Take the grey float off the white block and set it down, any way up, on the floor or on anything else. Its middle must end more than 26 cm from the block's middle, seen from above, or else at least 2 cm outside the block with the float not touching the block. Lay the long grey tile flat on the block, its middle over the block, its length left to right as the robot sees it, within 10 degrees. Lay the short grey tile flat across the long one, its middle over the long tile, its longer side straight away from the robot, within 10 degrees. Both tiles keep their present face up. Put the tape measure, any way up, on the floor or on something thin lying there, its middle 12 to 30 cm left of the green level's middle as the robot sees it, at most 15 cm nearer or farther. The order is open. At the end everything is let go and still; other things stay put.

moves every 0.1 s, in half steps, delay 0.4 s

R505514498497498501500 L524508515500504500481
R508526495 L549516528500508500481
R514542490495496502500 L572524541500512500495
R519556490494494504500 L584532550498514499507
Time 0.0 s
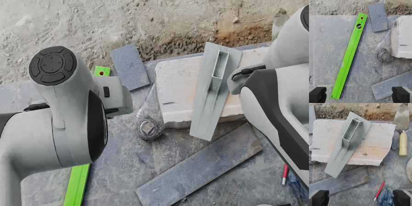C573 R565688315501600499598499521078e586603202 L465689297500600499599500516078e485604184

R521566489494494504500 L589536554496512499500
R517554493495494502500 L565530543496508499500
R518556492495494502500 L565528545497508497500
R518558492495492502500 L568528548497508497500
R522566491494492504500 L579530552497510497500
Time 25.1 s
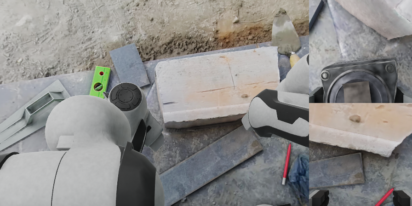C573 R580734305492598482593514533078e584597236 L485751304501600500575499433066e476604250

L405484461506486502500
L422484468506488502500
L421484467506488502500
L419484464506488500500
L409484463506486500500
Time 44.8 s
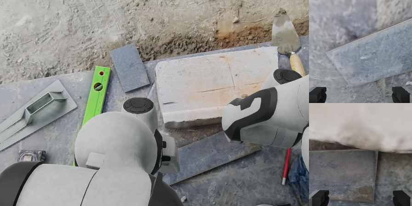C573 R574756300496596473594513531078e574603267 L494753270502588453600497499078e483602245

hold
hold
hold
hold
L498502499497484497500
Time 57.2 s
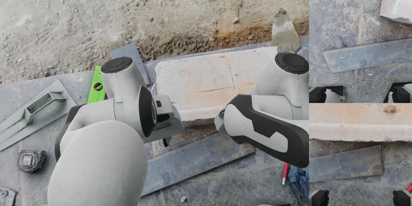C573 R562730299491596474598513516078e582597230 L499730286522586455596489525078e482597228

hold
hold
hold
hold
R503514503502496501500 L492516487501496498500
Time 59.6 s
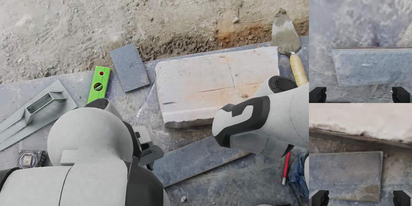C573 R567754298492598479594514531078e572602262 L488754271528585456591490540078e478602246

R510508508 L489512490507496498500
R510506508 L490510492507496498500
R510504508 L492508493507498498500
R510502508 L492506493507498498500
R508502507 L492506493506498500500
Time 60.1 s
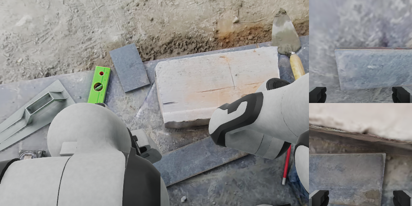C573 R566756298493598480593514533078e571603265 L487756269529585456591490541078e478603249

R505500504 L492504493
L496502494
hold
hold
hold
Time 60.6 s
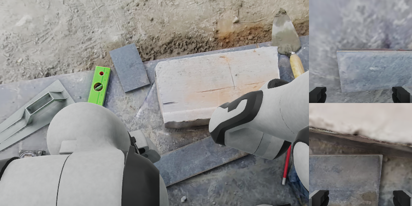C573 R567757299493598482593513534078e570603266 L486756269530586458590489542078e478603249

hold
hold
hold
hold
R496510499 L506510502
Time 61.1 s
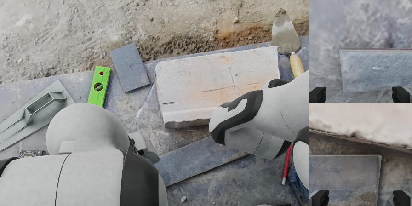C573 R568757299493598482593513534078e570604266 L486757268530586459590488542078e477603249

R494518498 L509520503
R494520498 L509522503
R498524499 L506526500
R499526502 L503528503
R501522503 L502524505
R503520503 L504524508
R503518503 L504522508
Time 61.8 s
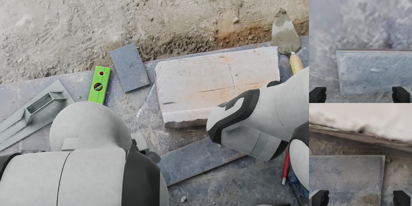C573 R567758299493598483593513534078e570604268 L487758268530587460590489542078e478604251

R502514505 L503522510
R501512504 L501520509
R501510504 L501518509
R501510504 L502516507
R501510503 L502516507
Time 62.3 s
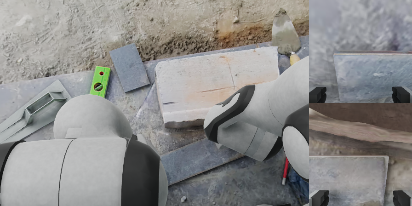C573 R567762298493598482593513534078e569607273 L487761268529587460590489542078e478606254

R501510503 L502516507
R503508503 L502516507
R503508503e490508509 L501514509
R503508503e488506509 L501512509
R501508503 L501512509
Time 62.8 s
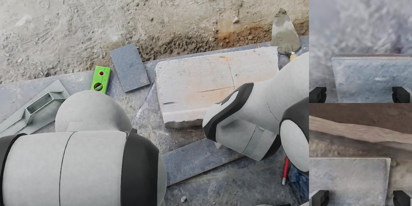C573 R567763298493598482593513534078e569608275 L487762268529587460590489542078e477607257

R501508503 L502510507
R501508503 L502510507
R501508503 L502508507
R501508503 L501506504
R501508503 L501504503
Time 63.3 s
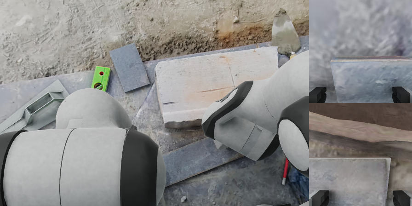C573 R567763298492598483593513534078e568608275 L487763268529587460590489542078e477608258

R501508503 L501504503
R503508503 L501504503
R503500503 L499498502
R505494504 L499492502
R501494503 L503492503
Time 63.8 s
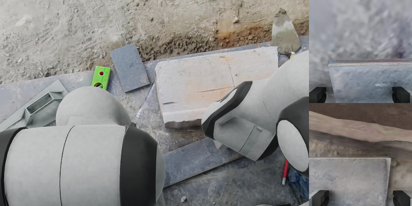C573 R567763298492598483593513534078e568608275 L487764268530586459590489542078e477608259

R494494500 L507492505
R486494497 L511492506
R482494496 L514492507
R481494493 L518492509
R481494493 L522492510
R479494493 L526492511
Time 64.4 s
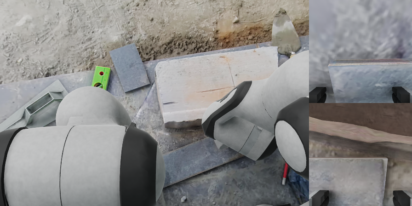C573 R567763299493598483593512534078e567608275 L487764268530586459590489542078e477608259

R477494492 L529492513
R471494487 L530494511
R465494485497506501500 L531494509
R463494484497506501500 L533494510
R457494482 L540494512
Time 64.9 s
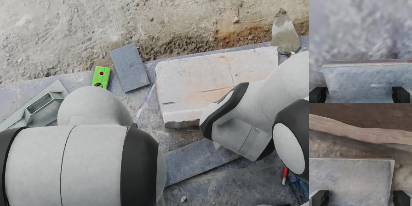C573 R565763298494598483592512536078e566608275 L489763270530587460590488541078e477608259

R454494481 L544494514
R450494480 L548494515
R451480476495508502500e481482459 L542480530498508499500
R453466472494516504500e489470436 L539466544498516499500
R451446470494522504500 L539448557496522499500
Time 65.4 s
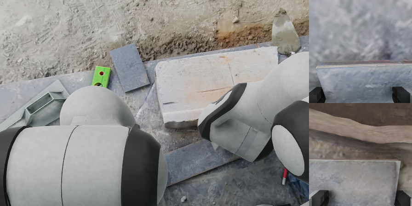C573 R565763298494598484593512535079e565608275 L490763270530587460590488542079e478608259

R446428468495524507500 L537430562496522501500
R442402466494522511500 L538404560496522501500
R437382462494520511500 L539382557497522501500
R436366464493516512500 L541364547497518501500
R436356466494512511500 L543354541497516503500
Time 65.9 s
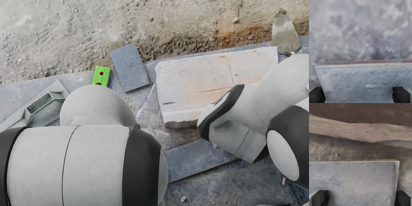C573 R566762298496599485596508528079e565607272 L490762274528587459592487536079e478608258

R437350473495506509500 L547350534497512503500
R441348481496502505500 L552348532497508503500
R443382475 L556382520497506503500
R446418468 L559416508497504503500
R446452461 L562446499
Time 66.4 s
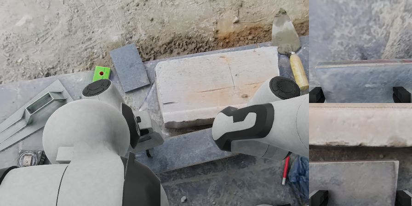C573 R565747300491598485598512517080e575599253 L487748283525586456595487528080e478602245

R447474458495500496500 L564464493495504502500
R449482458493498495500 L564470493495504502500
R449484460493498495500 L564472493495504502500
R448482462493498495500 L564472493495504502500
R450482463493498495500 L566472494495504502500
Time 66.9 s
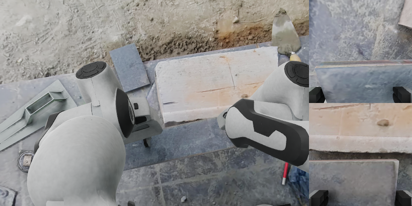C573 R564732302487598487598515516080e581597231 L486734287524587457596487526080e479598232

R459480489493498495500 L575470521496504501500
R470480517493500495500 L587468548496504501500
R482478544493500495500 L596468575495504502500
R488480564493500495500 L604470593493502502500
R491484567491498497500 L606474594491502501500
R489490571490496498500 L606478596489502500500
R489492571490496498500 L606480596489502500500
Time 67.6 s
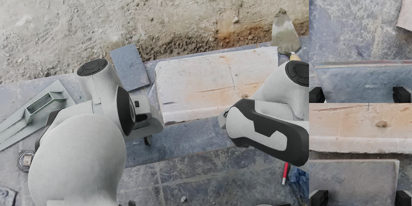C573 R565732304488598487598514516080e581597232 L487733289523588457596487525080e479598233

R487492570490494498500 L604480593491500501500
R487490570488494498500 L604480593491500501500
R487490572488494498500 L604478595491500501500
R486490569490496498500 L603478593493502502500
R487492570490496498500 L604478593493502502500
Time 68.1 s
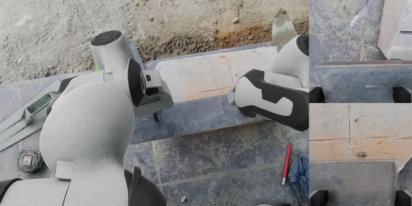C573 R572730321488599489598514514080e580597244 L494732307523588457596487524080e479602245

R489492571489496500500 L604480593493502502500
R485492565489494500500 L602480588492502504500
R489498566489494500500 L605486587494502504500
R491504567489494500500 L608492588494502504500
R488504557491496501500 L604492576494502504500
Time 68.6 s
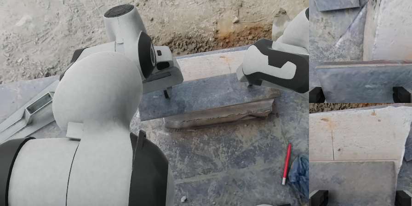C573 R579730335489599489598513513080e580599256 L500732322524587457596486524080e480606256

R482518544491496501500 L598506565494500504500
R475528534490496503500 L592516552494500504500
R463522519490496503500 L581510536494500504500
R456524510492498505500 L573512527496500505500
R450522503494498506500 L567510520496500505500
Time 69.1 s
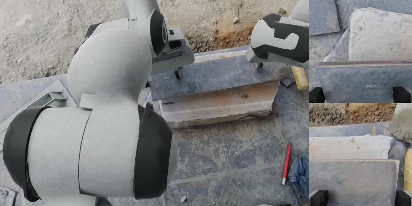C573 R587733350490599488598511514080e580604269 L509735338524587456596486523080e481614267

R449518501496500505500 L564506517
R448510498496500505500 L565498515
R446504497 L564496512
R446502497 L562492512502500505500
R444500497 L562494512502500505500
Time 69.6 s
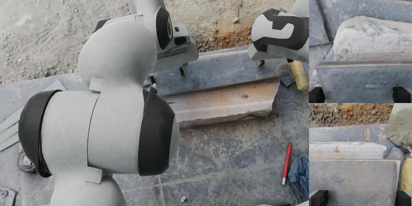C573 R590741353491598485598511515080e580609277 L511742341524585454596486524079e482620274

R444502497 L562500512
R444504497 L562506512
R444508497 L562510512
R444508497 L562510512
R444508497 L562508512
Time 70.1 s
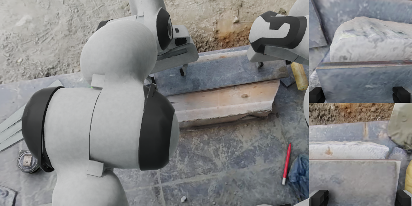C573 R590744354491598484598511515079e579610280 L512744341524585453596486524079e482622276

R444508497 L562508512
R444508497 L562508512
R444508497 L562508512
R444508497 L562508512
R444508497 L562508512
R444508497 L562508512
R462504499 L544504507
R478500503 L526500505
R494494504 L510496502
R510490508 L494490500
R520484509 L486486497
R529480508 L476482496
R525472503 L477458494
R517464500 L481432495
R508452496 L481426500501492509495
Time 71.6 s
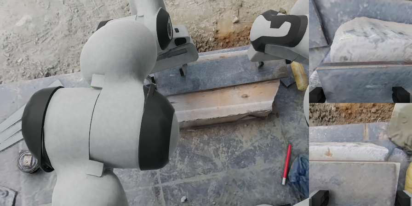C573 R591744355490598485598512516079e580611280 L511744342524585453596486524078e482621275

R501440496 L478426503498484512495
R490436498496500501462 L474442508495468515491
R478434501494500498462 L468458512491458518491
R462446505493500495478 L466470517491452520491
R448460509492502493500 L464476523491448520493
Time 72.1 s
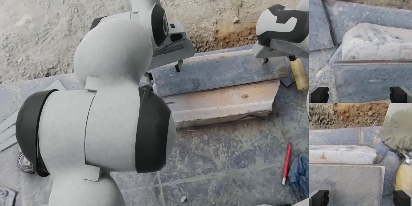C573 R593742356489598485598513515079e581611280 L509740344525586456595486526072e481620274

R440470512491502490508 L466478528491448520491
R437478515489504490500 L468482531493446521500
R440482519490504488500 L468484535493446519500
R442486524490504488500 L470488536493446519500
R444490524490504488500 L471490538493446519500
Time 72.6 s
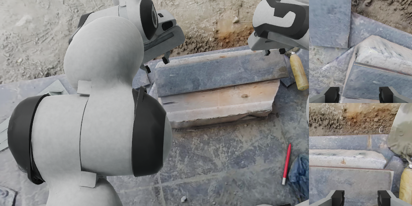C573 R587736359488598484598514517040e579609278 L503735348529587460587495550048e479618272

R446490527488504487500 L471492538493446521500
R446490527488504487500 L470492540493446521500
R445490529488504485500 L470492540493446519500
R447488530490504486500 L472490541493446519500
R447488530490504486500 L472490541493446519500
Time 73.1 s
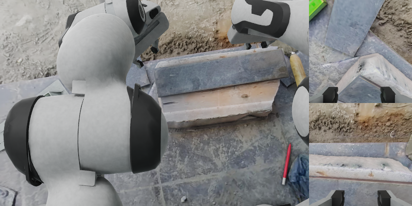C573 R573734363491598481598513517040e575611280 L496734354532589467566504575050e478619273

R447488530490504486500 L472490541493446519500
R447488530490504486500 L474490542493446521500
R447488530490504486500 L475492540493446521500
R448488532491504484500 L477494539493446521500
R448486532491504484500 L480498537493446519500
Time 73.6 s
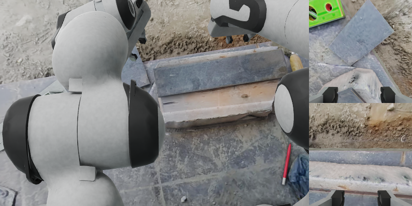C573 R559735369494597476598510516040e570615285 L488735362534591476534512593050e477620274

R447486534491504484500 L483500536493446519500
R447486534491504484500 L483504534493446519500
R449486535491504484500 L484504532493446519500
R451488535492504482500 L487510531494452517500
R451490535490506481500 L487514531495458515500
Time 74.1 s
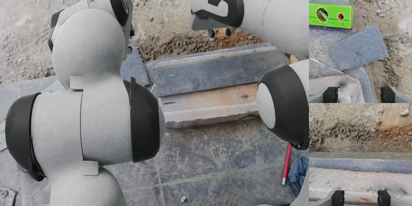C573 R548735373496596473598508516040e565619289 L483735367532593483504517598050e477622276

R461492533492506482500 L487530529496472511500
R470494530493504483500 L490540526498484510500
R482492525497504486500 L491544524499490508500
R493490519497504486500 L496534522498494506500
R501488515498506487500 L500526519499494504500
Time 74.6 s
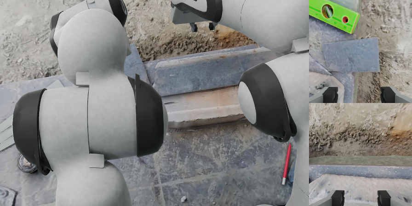C573 R536735378499595468599506516040e560625294 L479739372528595488475519595050e479625278

R507486511498506487500 L502516518
R507484509498504487500 L502512513
R506484506498504489500 L502508511
R507484505500504489500 L502506511
R507484505500504489500 L504504512
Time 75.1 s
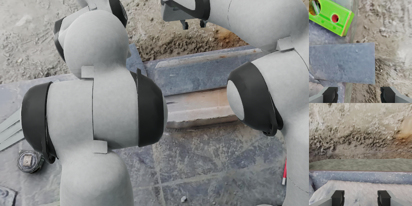C573 R530738381501594466599505516040e557631297 L477749374527596489470519593050e479630283

R507484505500504489500 L504504512
R506482506500504489500 L505502510
R507482505500504487500 L505498510
R509480505500504487500 L505492510
R509478503500506487500 L507488511
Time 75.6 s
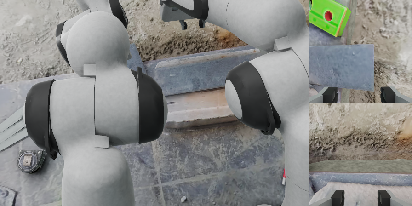C573 R530739382501594466599505516040e557632298 L476753374526596489469520593050e479633285

R511478504500506489500 L507486511
R511478504500504489500 L507486511
R509480503499504491500 L505488508
R508484501500502494500 L505490504
R504490499 L504494499
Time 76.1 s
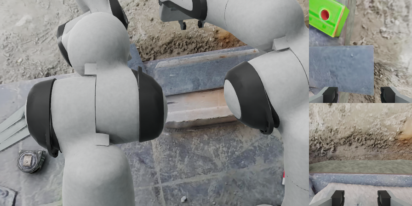C573 R529739382502594466599504516040e556633298 L476754374526596489469519593050e479634285

R503494497 L503496497
R501496496 L501496496
R501496496 L499498496
R501496496 L498498495
R501496496 L496498494
